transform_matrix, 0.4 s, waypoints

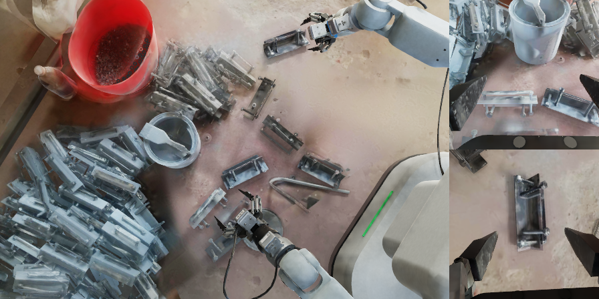R 508 -367 124, 43 19 -88, 78 -57 26, 80. L 422 219 231, 80 -11 -58, -14 -99 -1, 101. Camera 439 197 1508, 6 -8 -100, -83 -56 0
right matrix: 0.450 0.783 0.430 0.508 0.803 -0.565 0.189 -0.367 0.391 0.260 -0.883 0.124; gripper: 0.080
left matrix: 0.577 -0.138 0.805 0.422 -0.090 -0.990 -0.106 0.219 0.812 -0.011 -0.584 0.231; gripper: 0.101

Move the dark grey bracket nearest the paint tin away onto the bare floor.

done
